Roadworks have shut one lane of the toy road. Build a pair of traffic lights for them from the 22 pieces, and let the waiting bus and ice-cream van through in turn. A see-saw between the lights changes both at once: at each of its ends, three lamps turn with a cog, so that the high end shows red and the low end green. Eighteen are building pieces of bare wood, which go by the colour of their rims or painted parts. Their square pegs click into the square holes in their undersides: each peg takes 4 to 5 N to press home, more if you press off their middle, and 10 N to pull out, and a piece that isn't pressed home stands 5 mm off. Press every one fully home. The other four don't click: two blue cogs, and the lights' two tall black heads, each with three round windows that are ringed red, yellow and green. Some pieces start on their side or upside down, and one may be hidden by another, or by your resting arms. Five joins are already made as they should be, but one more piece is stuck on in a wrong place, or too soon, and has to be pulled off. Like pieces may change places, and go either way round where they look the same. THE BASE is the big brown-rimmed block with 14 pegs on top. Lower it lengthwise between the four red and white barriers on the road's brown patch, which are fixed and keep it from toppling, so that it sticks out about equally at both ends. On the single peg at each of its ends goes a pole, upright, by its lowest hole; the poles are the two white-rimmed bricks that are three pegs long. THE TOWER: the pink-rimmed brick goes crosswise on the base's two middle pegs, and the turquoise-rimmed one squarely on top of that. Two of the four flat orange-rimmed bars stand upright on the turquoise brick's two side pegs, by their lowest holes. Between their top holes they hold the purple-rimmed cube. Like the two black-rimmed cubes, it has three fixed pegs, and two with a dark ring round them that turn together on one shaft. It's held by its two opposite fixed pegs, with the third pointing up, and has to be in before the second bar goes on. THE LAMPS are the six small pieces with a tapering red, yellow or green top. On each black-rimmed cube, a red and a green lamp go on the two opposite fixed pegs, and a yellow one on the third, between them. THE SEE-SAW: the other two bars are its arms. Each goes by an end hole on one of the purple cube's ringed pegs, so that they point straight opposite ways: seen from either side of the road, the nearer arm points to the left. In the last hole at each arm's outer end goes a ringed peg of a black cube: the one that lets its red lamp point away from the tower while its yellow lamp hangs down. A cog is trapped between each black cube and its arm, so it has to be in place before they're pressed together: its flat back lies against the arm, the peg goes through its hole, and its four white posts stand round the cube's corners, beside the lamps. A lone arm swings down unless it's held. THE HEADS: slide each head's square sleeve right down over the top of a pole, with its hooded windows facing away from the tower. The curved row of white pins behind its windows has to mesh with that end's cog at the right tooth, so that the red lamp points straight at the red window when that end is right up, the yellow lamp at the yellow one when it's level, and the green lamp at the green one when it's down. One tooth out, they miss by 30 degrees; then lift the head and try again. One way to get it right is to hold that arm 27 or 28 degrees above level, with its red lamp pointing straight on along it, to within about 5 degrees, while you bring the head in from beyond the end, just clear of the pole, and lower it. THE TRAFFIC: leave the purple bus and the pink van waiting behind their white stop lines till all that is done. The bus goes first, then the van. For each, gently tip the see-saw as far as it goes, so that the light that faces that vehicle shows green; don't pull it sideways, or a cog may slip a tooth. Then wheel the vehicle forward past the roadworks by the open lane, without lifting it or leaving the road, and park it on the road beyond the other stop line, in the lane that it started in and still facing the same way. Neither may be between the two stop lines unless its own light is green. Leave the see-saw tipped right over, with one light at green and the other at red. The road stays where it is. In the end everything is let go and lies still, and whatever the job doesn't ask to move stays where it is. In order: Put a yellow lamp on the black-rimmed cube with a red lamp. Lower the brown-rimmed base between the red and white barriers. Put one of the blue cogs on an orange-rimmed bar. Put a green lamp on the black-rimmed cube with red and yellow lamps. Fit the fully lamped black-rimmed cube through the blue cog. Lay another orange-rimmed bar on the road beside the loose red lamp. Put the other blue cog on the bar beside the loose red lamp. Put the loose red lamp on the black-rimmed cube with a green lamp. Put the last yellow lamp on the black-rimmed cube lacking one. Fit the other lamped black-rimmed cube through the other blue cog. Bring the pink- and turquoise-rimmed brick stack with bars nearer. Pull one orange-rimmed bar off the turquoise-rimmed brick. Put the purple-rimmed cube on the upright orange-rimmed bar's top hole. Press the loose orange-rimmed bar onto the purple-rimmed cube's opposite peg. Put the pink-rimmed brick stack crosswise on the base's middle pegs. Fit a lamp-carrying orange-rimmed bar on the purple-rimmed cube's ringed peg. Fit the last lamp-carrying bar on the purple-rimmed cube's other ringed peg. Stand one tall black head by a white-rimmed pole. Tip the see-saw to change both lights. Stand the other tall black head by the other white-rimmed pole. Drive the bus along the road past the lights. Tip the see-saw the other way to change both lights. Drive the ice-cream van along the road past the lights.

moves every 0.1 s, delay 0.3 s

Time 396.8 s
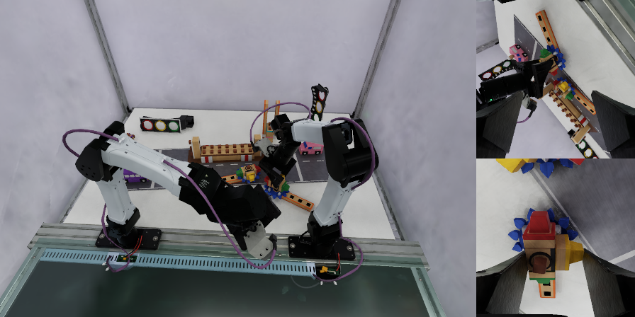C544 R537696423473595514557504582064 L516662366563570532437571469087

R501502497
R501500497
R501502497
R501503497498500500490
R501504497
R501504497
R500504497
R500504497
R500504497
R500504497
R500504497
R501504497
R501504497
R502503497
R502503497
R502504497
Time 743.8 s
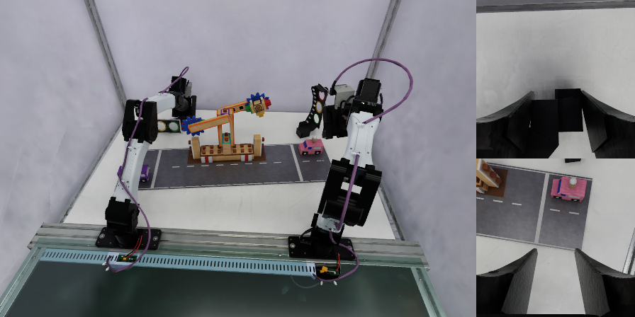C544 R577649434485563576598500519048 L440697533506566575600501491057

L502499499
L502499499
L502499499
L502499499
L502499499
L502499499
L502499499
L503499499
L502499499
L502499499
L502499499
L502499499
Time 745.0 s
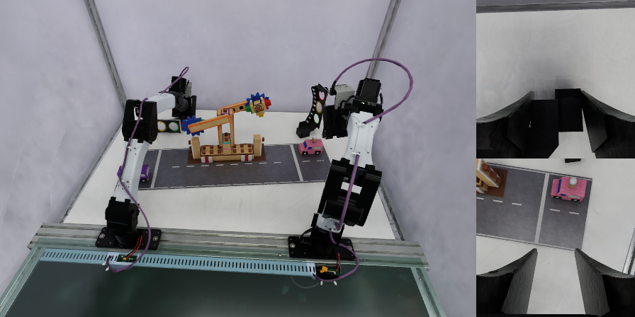C544 R577649434485563576598500519048 L440697533506566575600501491057

L502500499
L502500499
L502500499
L502499499
hold
L502500499
L502500499
L502499499
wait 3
R493496504502499500522 L502495499
R486493507505497501522 L502490499
R475487513509495501516 L501482499
R466481517513493502500 L500473498
R465479517515493503500 L500467498
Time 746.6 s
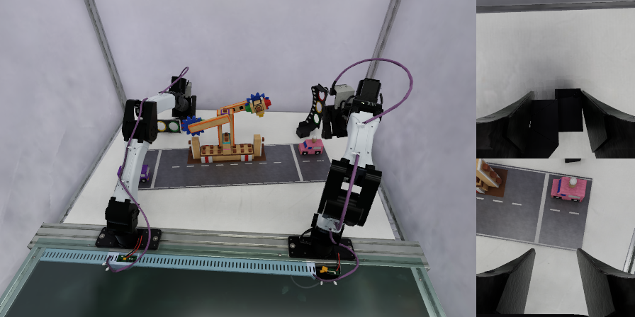C544 R576649435484563576598500520061 L440697533506566575600501491057

R465479515515494504500 L497456496501500497490
R465481514515494505500 L493446496503500496490
R461480514515494506500 L490434497505499495490
R473486511511497505500 L489436503508498496490
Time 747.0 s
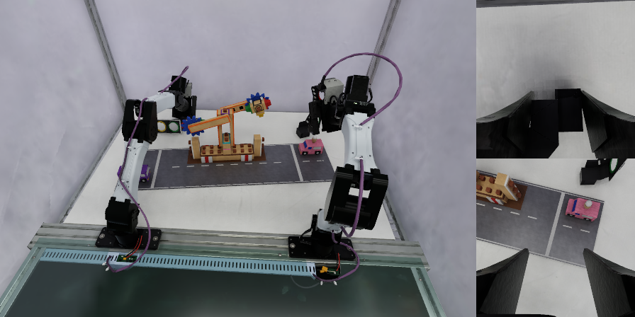C544 R566644439476555580596499529070 L441697531508569572599500489057

R473483508512497506500 L485428503510498494490
R472481506512496506500 L484424501511498493490
R463479504513494508500 L483420495510499491490
R460475501514492509500 L482419490510498490490
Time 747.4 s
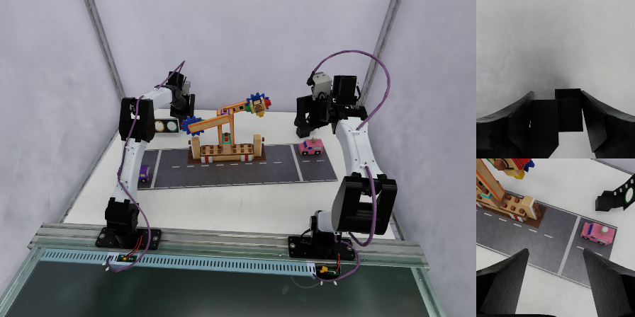C544 R555639441466544583593500538070 L441693526512573567599495488057

R461474499514493510500 L483424485509499490490
R462475497514493511500 L485432482507499490490
R462474494513493511500 L489438480506500490490
R464473491512493512500 L491441478505500490490
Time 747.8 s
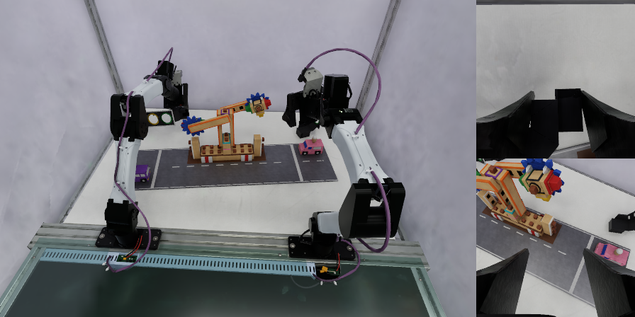C544 R543632442455532583588502547070 L437676523518570569598487488057

R466473490512493513500 L493442476505500490490
R467473487511493513500 L495441474506500489490
R468474485510492514500 L496440473506500489490
R469473484510492514500 L497441472506501489490
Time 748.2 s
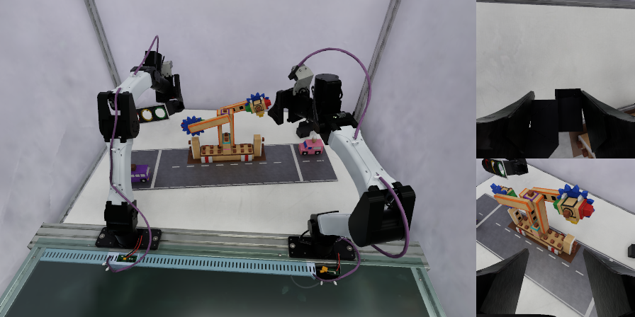C544 R530625439443518580582504557070 L434664516525568569596477487057

R472474482509492514500 L500442472506501489490
R473474479509492515500 L503446470506501489490
R475475478508492515500 L505450469505501489490
R477476479507492515500 L509451469505502488490
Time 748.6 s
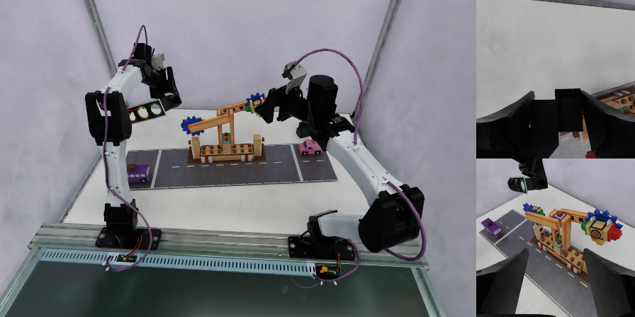C544 R519618433432504573574507567070 L433652507533564569593467487057

R480476480506493514500 L511451469505502488490
R482478482505494513500 L512454469505501488490
R484483488504496511500 L516456469504501488490
R486486494503498509500 L519457468504502488490
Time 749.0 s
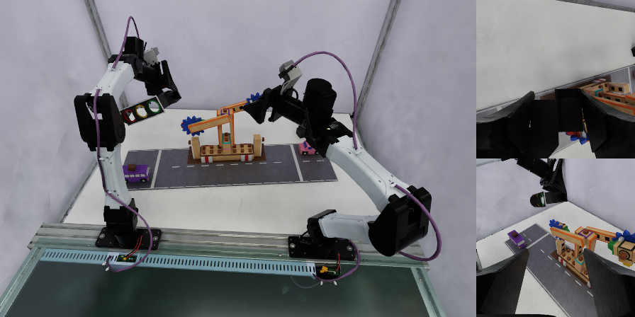C544 R509610426424491564563510577070 L436641496541561568589457485057

R488490500502499508500 L522458470503503488490
R491494504501501506500 L527462469503503488490
R493496507500502505500 L532464469502504487490
R495498508499503503500 L534466469502504488490
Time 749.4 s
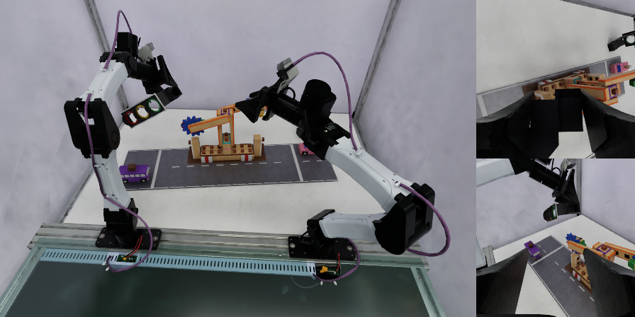C544 R504604420420481557556512582070 L439632486548556568584448485057

R497497506500503503500 L535465471502504487490
R500495504501503503500 L535466472501504487490
R501493503501503504500 L535468472501504488490
R503492501502503504500 L536469473501504488490
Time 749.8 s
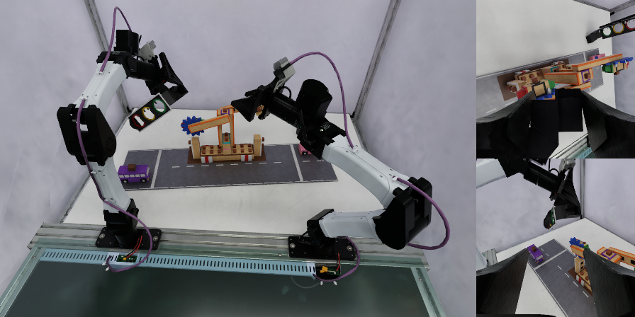C544 R501604421420480556555513583070 L446626477555553565578439483057

R502492501502503504500 L537471473500504488490
R502493501501502503500 L536471474500503488490
R502493501501502503500 L537471476500503487490
R502494501501502503500 L537470476501503487490
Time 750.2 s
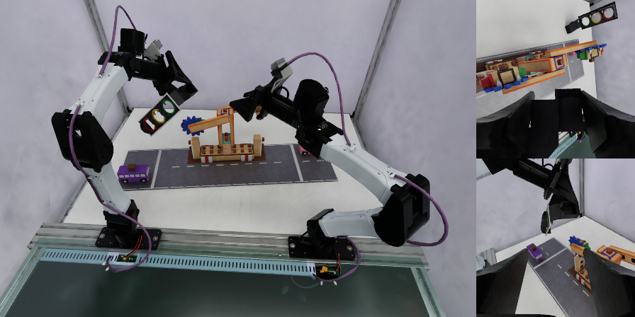C544 R500605422420481557555514582070 L458620466564549560570430483057

R502494501501502503500 L534471480502502488490
R502494501501502503500 L533469480502502488490
R502494501501502503500 L533468481502501487490
R502494501501502503500 L531469482502501488490
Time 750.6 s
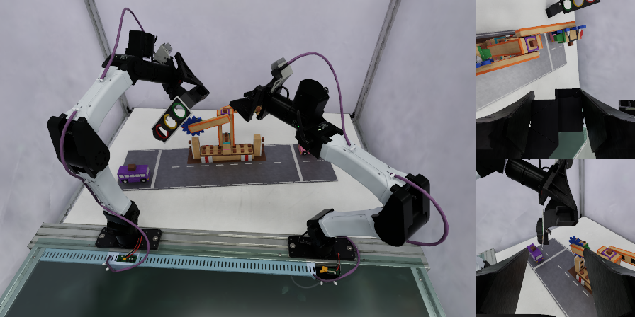C544 R500605422420481557555514582070 L469618456571547552562423485057

R502494501501502503500 L529471484502500488490
R502495501501502502500 L524471488502499489490
R501497500 L520473491503498490490
L517474494504498491490
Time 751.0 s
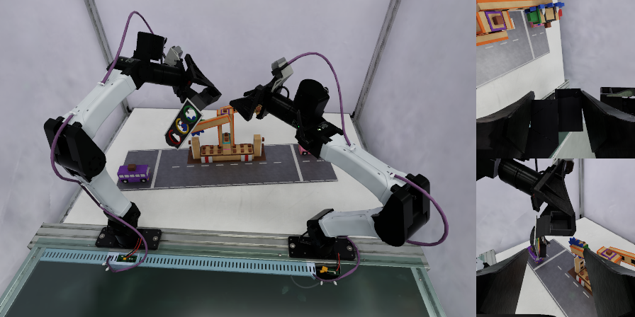C544 R500605422420480557555514582070 L478615448577544546555417486057

L514475497505498492490
L511476500505497493490
L509476502506497494490
L508477501506497494490
